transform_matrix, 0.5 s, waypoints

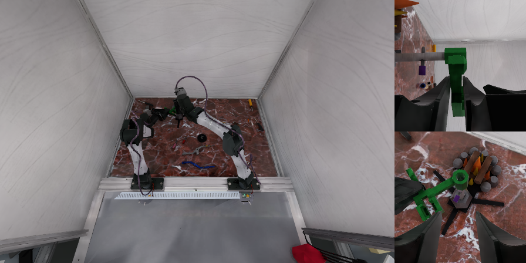R 466 109 215, 82 38 -42, 42 -91 0, 41. L 492 209 140, 83 -55 5, -2 5 100, 13. Camera -178 4 964, 51 -1 -86, 0 -100 1
right matrix: 0.384 0.421 0.822 0.466 0.179 -0.907 0.381 0.109 0.906 0.001 -0.423 0.215; gripper: 0.041
left matrix: 0.556 -0.024 0.831 0.492 0.831 0.049 -0.554 0.209 -0.027 0.998 0.048 0.140; gripper: 0.013

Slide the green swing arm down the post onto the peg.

left matrix: 0.555 -0.046 0.830 0.493 0.831 0.076 -0.552 0.211 -0.037 0.996 0.080 0.140; gripper: 0.000
